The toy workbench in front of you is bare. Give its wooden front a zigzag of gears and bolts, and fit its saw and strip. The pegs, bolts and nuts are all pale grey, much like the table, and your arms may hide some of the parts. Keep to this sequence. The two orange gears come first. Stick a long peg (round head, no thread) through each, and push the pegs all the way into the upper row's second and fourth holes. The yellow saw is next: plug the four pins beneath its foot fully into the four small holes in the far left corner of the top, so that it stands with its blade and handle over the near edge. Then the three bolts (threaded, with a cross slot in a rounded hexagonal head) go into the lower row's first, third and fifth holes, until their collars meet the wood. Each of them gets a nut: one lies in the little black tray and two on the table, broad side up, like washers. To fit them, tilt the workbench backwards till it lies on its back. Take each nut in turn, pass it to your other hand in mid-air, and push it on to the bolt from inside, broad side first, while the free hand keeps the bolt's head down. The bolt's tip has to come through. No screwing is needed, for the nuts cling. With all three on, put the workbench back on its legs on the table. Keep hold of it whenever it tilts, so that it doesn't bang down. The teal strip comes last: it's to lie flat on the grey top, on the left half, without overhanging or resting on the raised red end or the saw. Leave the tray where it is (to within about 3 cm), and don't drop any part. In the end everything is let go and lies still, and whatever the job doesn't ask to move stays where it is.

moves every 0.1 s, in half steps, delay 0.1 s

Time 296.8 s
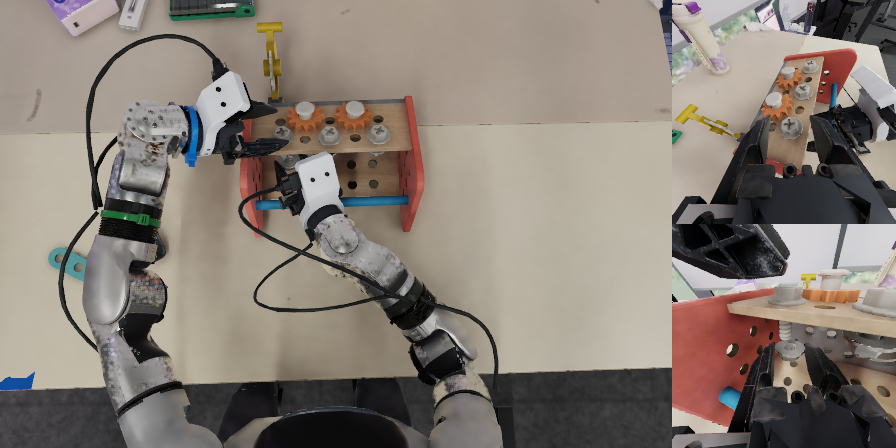C574 R484685327454530583589515544032e538680259 L484667331581550529535498406044e444646271

R491492497 L498494502
R494494499 L498496502
R496496499 L500496502
hold
hold
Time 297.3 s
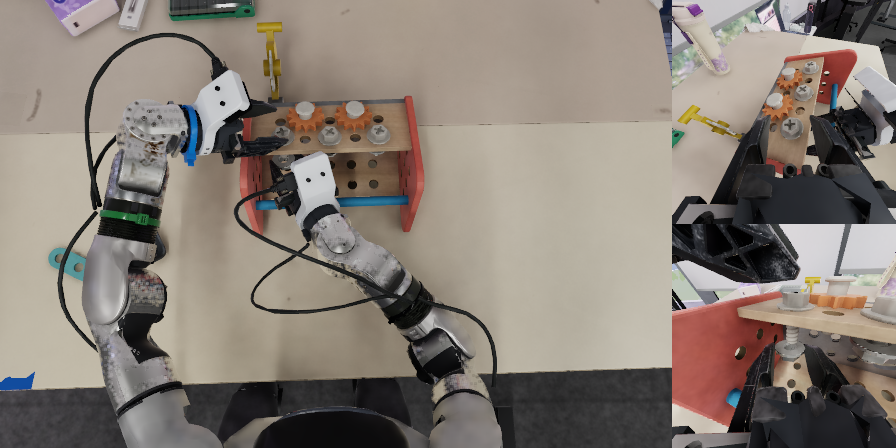C574 R483685327453529583588515545032e538680259 L484666331581550530535499406044e444646271

hold
hold
L500500500500500500460
R500498502502502502490 L500500500500500500460
L498506498500500500470
R502500502504502501490 L497512496500500500490
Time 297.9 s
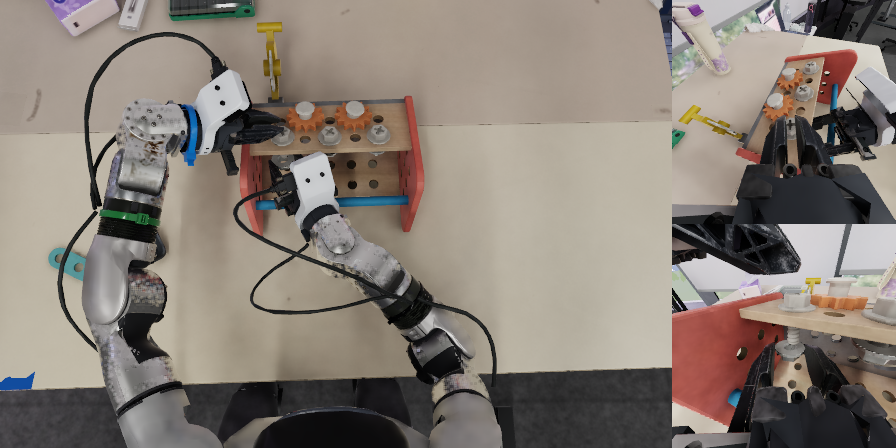C574 R482684327453528584588515545032e538680259 L483667331581550530535499406000e444646271

R504504501 L497512496
R504502501 L499512496
R505502503502500502490 L499512496
R504500501504500501490 L499512494
R505498503 L501510494
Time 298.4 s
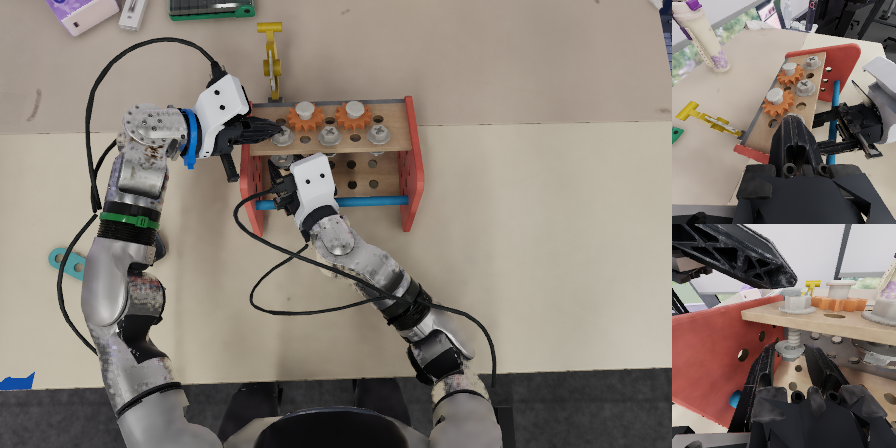C574 R483684327452526584588515545032e538680259 L483669330581551530535500406000e444647271

R502498502504500501490 L501508496
R500496502505500503490 L501506496
L502504498
hold
hold
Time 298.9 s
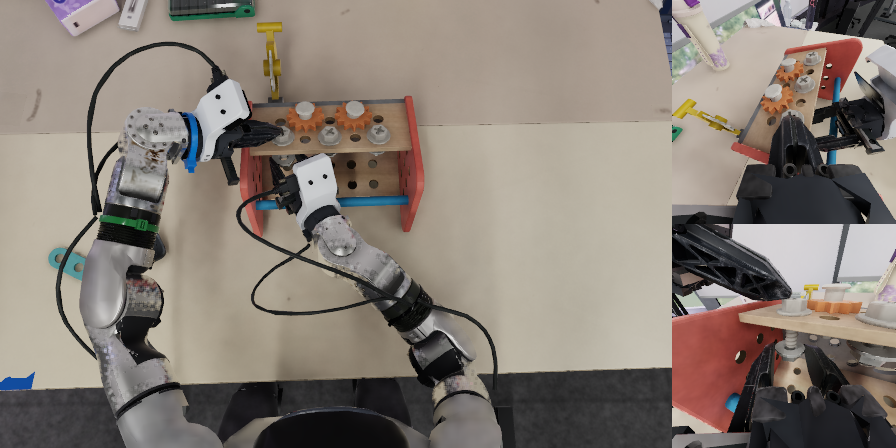C574 R483683327452523585588515545032e538681258 L483670330580551530535500406000e443648270

hold
hold
hold
hold
hold
